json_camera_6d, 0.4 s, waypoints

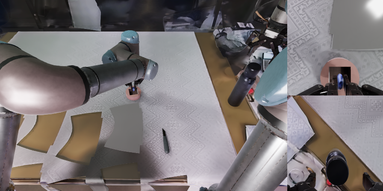R 504 -162 760, 0 66 75, -71 -53 47, 87. L -58 -45 963, 0 66 75, -98 15 -14, 14. Camera 760, 0 -66 -75
{"right": {"position": [0.504, -0.162, 0.760], "rotation": [-0.703, 0.537, -0.467, -0.712, -0.526, 0.466], "gripper": 0.087}, "left": {"position": [-0.058, -0.045, 0.963], "rotation": [0.203, 0.734, -0.648, -0.979, 0.152, -0.136], "gripper": 0.014}}

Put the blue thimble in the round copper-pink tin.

{"right": {"position": [0.504, -0.162, 0.760], "rotation": [-0.703, 0.537, -0.467, -0.712, -0.526, 0.466], "gripper": 0.087}, "left": {"position": [-0.058, -0.031, 0.979], "rotation": [0.186, 0.737, -0.650, -0.983, 0.139, -0.124], "gripper": 0.000}}
